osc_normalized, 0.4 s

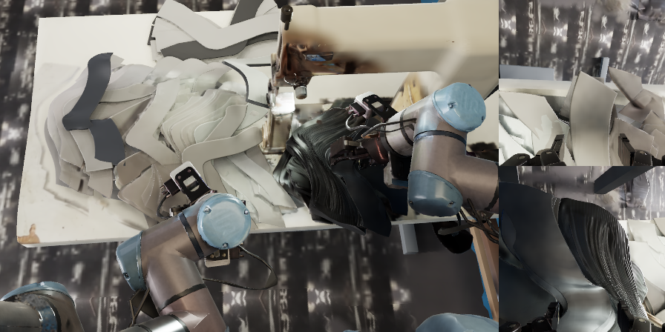R 439 -188 99, 11 37 -92, 4 93 37, 64. L 360 110 73, 36 18 -92, -11 98 15, 60. Camera 77 29 1011, 37 -2 -93, -4 -100 0

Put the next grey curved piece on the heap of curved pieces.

[0.003, 0.010, -0.018, 0.000, -0.001, 0.028, -0.47, 0.007, -0.002, -0.026, 0.008, -0.002, -0.011, -0.38]
